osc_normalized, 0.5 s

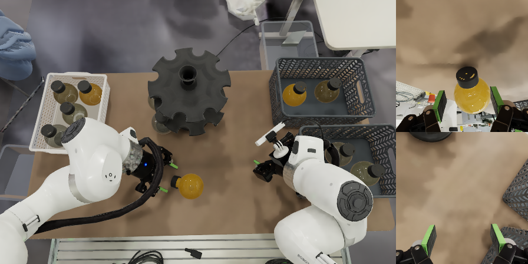R 473 -221 109, 46 18 -87, 60 -78 15, 85. L 406 85 66, -19 -52 -84, 92 -39 3, 69. Camera 292 -5 862, 32 0 -95, -1 -100 0

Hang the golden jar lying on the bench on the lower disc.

[0.000, 0.000, 0.000, 0.000, 0.000, 0.000, -0.99, 0.027, 0.070, -0.024, -0.162, 0.111, 0.094, -0.52]
